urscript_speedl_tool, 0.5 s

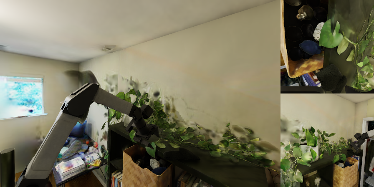R 102 317 630, 39 80 46, 49 -60 63, 74. Camera 417, 0 6 100, 100 -4 0

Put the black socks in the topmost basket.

speedl(in_tool([-0.057, -0.028, 0.044, 0.01, 0.09, -0.04]), a=5)
rq_move(1)
